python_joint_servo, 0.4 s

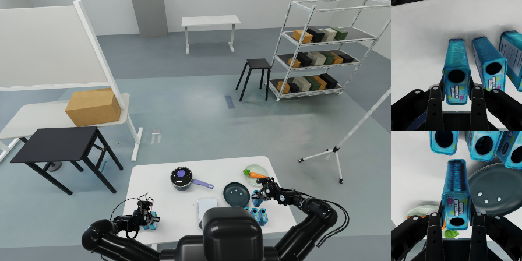R joints 92 -56 -30 94 -47 33 -25, 376 -335 140, 27 3 -96, -9 100 1, 37. L joints -93 69 49 -109 60 -18 19, 278 371 103, 25 -3 -97, 12 99 0, 36. Camera -77 63 1296, 69 0 -73, -3 -100 -3
right.servo_j([1.605, -0.969, -0.519, 1.642, -0.820, 0.576, -0.433])
right.gripper.move(0.037)
left.servo_j([-1.622, 1.200, 0.848, -1.905, 1.041, -0.309, 0.332])
left.gripper.move(0.036)

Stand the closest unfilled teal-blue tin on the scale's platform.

right.servo_j([1.583, -1.211, -0.575, 1.658, -0.939, 0.598, -0.332])
right.gripper.move(0.000)
left.servo_j([-1.763, 1.318, 0.833, -1.973, 1.022, -0.449, 0.378])
left.gripper.move(0.000)
